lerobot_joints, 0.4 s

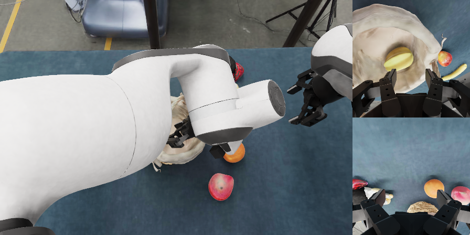R joints 2 -6 -20 -141 23 128 18, 444 -335 203, 4 34 -94, -99 12 0, 85. L joints -13 13 -35 -125 36 106 15, 377 -9 172, 10 59 -80, -79 53 30, 50. Camera 118 -26 857, 41 2 -91, 1 -100 -1
{"right_j1.pos": 1.6, "right_j2.pos": -6.3, "right_j3.pos": -20.1, "right_j4.pos": -140.7, "right_j5.pos": 22.7, "right_j6.pos": 128.5, "right_j7.pos": 18.2, "right_grip.pos": 100, "left_j1.pos": -13.2, "left_j2.pos": 13.2, "left_j3.pos": -35.3, "left_j4.pos": -125.2, "left_j5.pos": 36.2, "left_j6.pos": 105.6, "left_j7.pos": 14.9, "left_grip.pos": 59}

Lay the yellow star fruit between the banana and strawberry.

{"right_j1.pos": 1.6, "right_j2.pos": -6.3, "right_j3.pos": -20.1, "right_j4.pos": -140.7, "right_j5.pos": 22.7, "right_j6.pos": 128.5, "right_j7.pos": 18.2, "right_grip.pos": 100, "left_j1.pos": -14.1, "left_j2.pos": 20.4, "left_j3.pos": -32.8, "left_j4.pos": -124.7, "left_j5.pos": 43.8, "left_j6.pos": 106.7, "left_j7.pos": 14.4, "left_grip.pos": 56}
